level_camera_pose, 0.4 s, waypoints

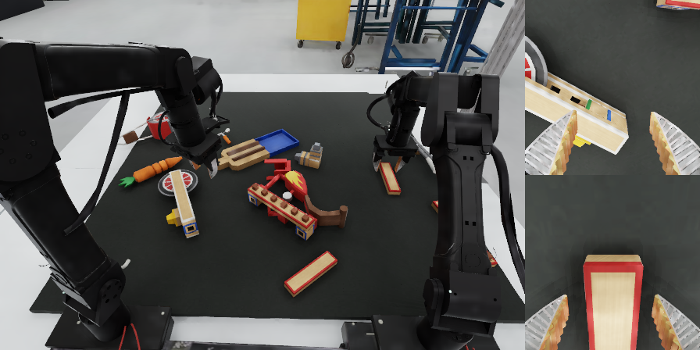R 368 540 657, 0 100 0, 100 0 -8, 53. L -138 403 493, 9 99 13, 80 1 -60, 48. Camera 566, -1 66 76, 100 1 0
R592635414500600500600500492053 L465601373509599513580501440048

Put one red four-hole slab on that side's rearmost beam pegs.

R592637414501600501600499493053 L466601373510599513580500440048
